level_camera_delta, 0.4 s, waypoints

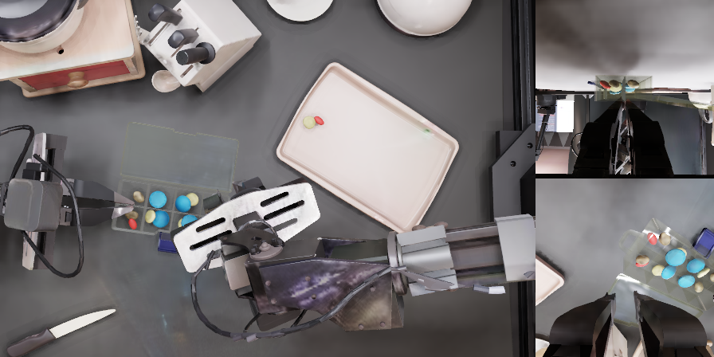R 31 636 9, -11 96 24, -92 -1 -38, 16. L -94 665 -3, 90 44 -8, 9 0 100, 0. Camera 702, 12 99 4, 99 -12 0

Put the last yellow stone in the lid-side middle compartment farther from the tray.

R614524543471520490500 L491511501499499505499
